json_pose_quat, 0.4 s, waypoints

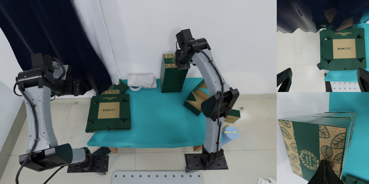R 471 -194 263, 47 0 -88, -88 -2 -47, 2. L 276 356 318, 45 -2 -89, 0 -100 2, 98. Camera -131 30 903, 55 1 -84, -2 -100 -2
{"right": {"position": [0.471, -0.194, 0.263], "rotation": [0.169, -0.695, 0.677, -0.172], "gripper": 0.002}, "left": {"position": [0.276, 0.356, 0.318], "rotation": [0.009, 0.973, 0.002, 0.232], "gripper": 0.098}}

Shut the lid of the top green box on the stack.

{"right": {"position": [0.440, -0.190, 0.314], "rotation": [0.188, -0.687, 0.677, -0.185]}}
